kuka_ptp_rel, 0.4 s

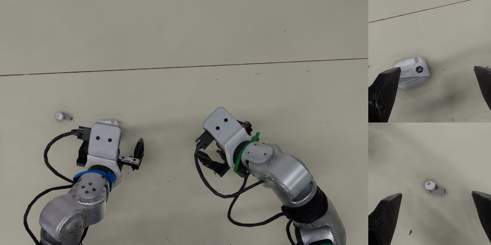R joints -39 -26 15 -26 40 92 5, 306 -46 57, 45 46 -77, 70 -71 -1, 70. L joints -19 24 4 -37 -61 81 30, 311 130 73, 76 -20 -62, -26 -96 -2, 75. Camera 81 17 940, 28 -1 -96, -4 -100 0

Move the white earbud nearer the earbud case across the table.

R: PTP_REL {A1 -1.19, A2 0.04, A3 1.08, A4 1.74, A5 2.06, A6 -0.56, A7 -1.94}
R: GRIP(69.6)
L: PTP_REL {A1 3.80, A2 1.71, A3 -0.94, A4 1.07, A5 2.45, A6 -6.20, A7 -0.43}
L: GRIP(75.8)
